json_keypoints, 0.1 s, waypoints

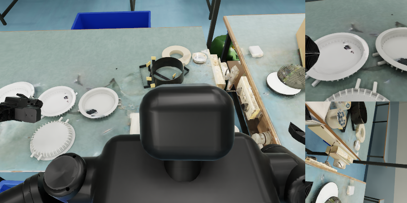R 268 -433 144, 88 38 -28, 40 -91 4, 94. L 393 540 85, 71 -12 -69, -68 15 -72, 0. Camera -155 44 769, 63 3 -78, 0 -100 -3
{"right": {"points": [162.5, -478.2, 177.7, 245.1, -380.6, 141.2, 291.5, -485.1, 146.1]}, "left": {"points": [307.7, 554.7, 168.1, 386.1, 541.7, 77.6, 399.7, 538.7, 91.9]}}

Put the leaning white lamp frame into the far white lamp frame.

{"left": {"points": [285.0, 571.7, 140.2, 359.7, 549.9, 48.2, 373.2, 545.7, 62.4]}}
